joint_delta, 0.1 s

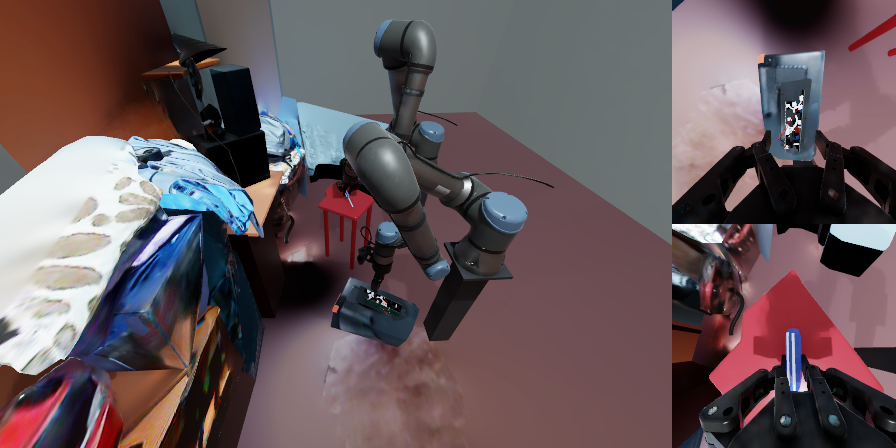R joints -50 -115 -143 -19 71 120, 393 -255 441, 12 -32 -94, -98 -19 -6, 24. L joints -79 -151 -149 30 90 41, 297 226 304, 0 0 -100, -51 -86 0, 68. Camera 501 827 1183, -3 -75 -66, -100 5 0

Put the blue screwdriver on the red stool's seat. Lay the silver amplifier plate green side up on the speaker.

R499491500509500499476
